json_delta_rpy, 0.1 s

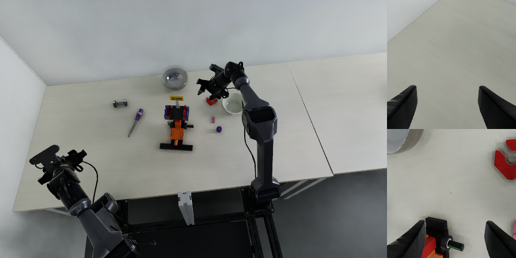R 485 -137 139, 19 45 -87, -21 -85 -49, 58. L 169 429 237, 60 45 -66, 58 -81 -2, 63. Camera -156 -33 998, 47 -3 -88, -9 -100 -1

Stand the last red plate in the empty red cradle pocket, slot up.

{"right": {"position": {"x": 4.8, "y": -4.1, "z": -4.4}, "rotation": {"roll": -2.3, "pitch": -1.6, "yaw": 2.9}}}
